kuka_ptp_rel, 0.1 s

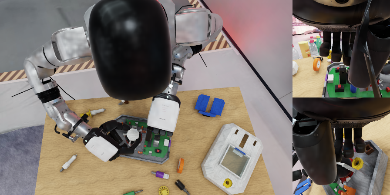R joints -20 -58 8 1 -6 -32 9, 154 -40 235, -40 76 -51, 89 46 0, 43, tips 6 81 206, -10 177 199, -14 78 131, -32 80 122, -51 87 115. L joints -7 35 -45 -47 96 34 -10, 153 40 262, -7 -38 -92, -86 49 -14, 27, tips -57 -96 195, -70 -169 185, -50 -79 119, -66 -79 108, -83 -84 96. Camera 295 -6 895, -39 5 -92, 13 99 0

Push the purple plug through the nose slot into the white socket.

R: GRIP(20.3)
L: PTP_REL {A1 -2.06, A2 -0.43, A3 0.20, A4 -0.17, A5 0.89, A6 -0.38, A7 -1.99}
L: GRIP(37.7)
L: SET_index({index_x -0.1, index_y -1.6, index_z 0.0})
